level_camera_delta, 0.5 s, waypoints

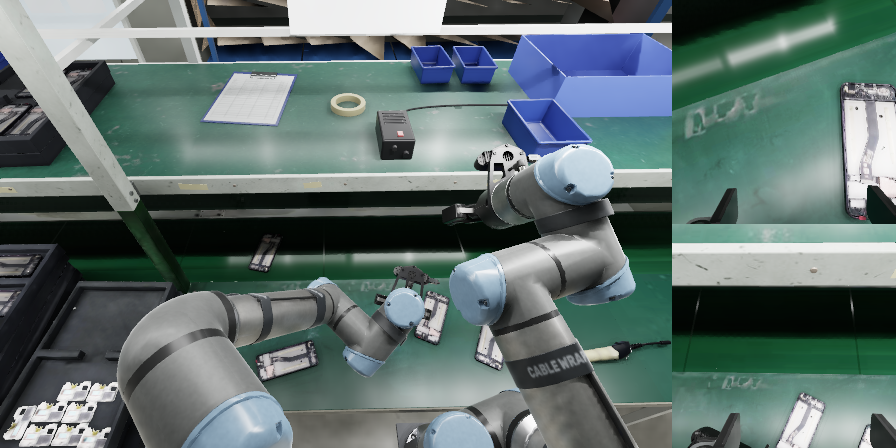R 282 528 476, -4 85 52, 100 2 3, 88. L 185 860 451, 17 87 46, 94 0 -34, 88. Camera 975, 0 75 66, 100 0 0

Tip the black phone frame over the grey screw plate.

L603558496501508500500
